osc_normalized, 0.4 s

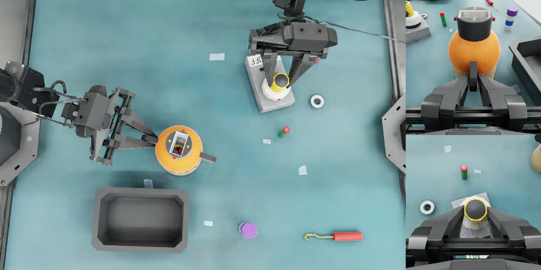R 110 -139 85, -69 5 -72, 2 100 4, 31. L -14 130 71, -25 -88 -40, -96 28 -2, 10. Camera -151 35 781, 20 -2 -98, 0 -100 2

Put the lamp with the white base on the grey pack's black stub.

[0.001, -0.002, -0.041, 0.000, 0.000, 0.000, 1.00, 0.000, 0.000, 0.000, 0.000, 0.000, 0.000, 1.00]
